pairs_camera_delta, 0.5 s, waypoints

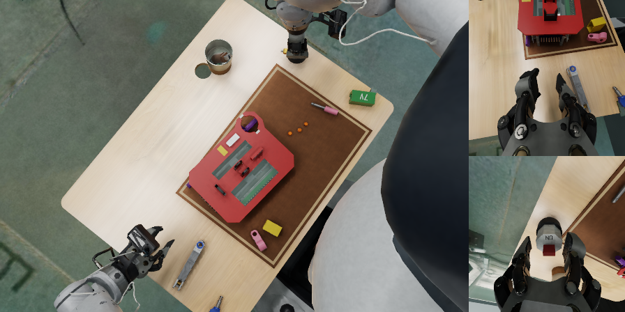R 181 -309 1109, 20 19 96, -10 98 -17, 65. L -174 204 991, 58 -48 67, 71 69 -12, 30. Camera 1109, 0 -17 -98

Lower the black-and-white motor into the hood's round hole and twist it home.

R: position x=-2 y=+3 z=+4 rotation rx=-0.2 ry=-0.1 rz=+0.0 grip=-57 | L: position x=+0 y=+0 z=+0 grip=+1
